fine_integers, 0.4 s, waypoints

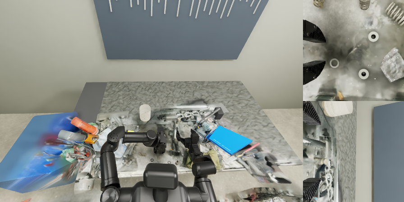R 481 -234 226, 96 12 -27, 12 -99 -1, 105. L 374 -40 42, 1 1 -100, -1 -100 -1, 40. Camera -96 62 1199, 67 -3 -74, -1 -100 3
48091,-23370,22570,-24321,-1401,-18515,10520,37437,-3970,4227,-31339,93,-146,4010

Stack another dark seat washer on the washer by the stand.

48091,-23370,22570,-24321,-1401,-18515,10520,38940,-5835,3627,-31376,77,-106,4069
